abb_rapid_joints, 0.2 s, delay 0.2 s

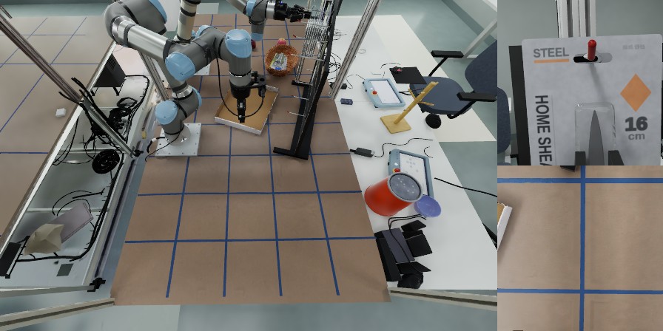R joints 53 -103 99 -87 -89 -37, 402 -504 357, 0 0 -100, 1 -100 0, 88. L joints -102 -115 -95 29 86 0, 743 61 477, 96 -27 0, -27 -96 -2, 16. Camera 433 -1113 997, -1 48 -87, 100 -1 -1
T_ROB_R: MoveAbsJ [52.8,-102.5,99.2,-86.9,-88.7,-37.4], vmax, fine, tool0;
T_ROB_R: g_MoveTo 87.8;
T_ROB_L: MoveAbsJ [-102.1,-114.7,-94.9,29.3,85.7,0.4], vmax, fine, tool0;
T_ROB_L: g_MoveTo 15.8;

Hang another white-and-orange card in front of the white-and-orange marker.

T_ROB_L: MoveAbsJ [-101.8,-116.2,-92.5,28.6,84.8,0.4], vmax, fine, tool0;
T_ROB_L: g_MoveTo 0.0;
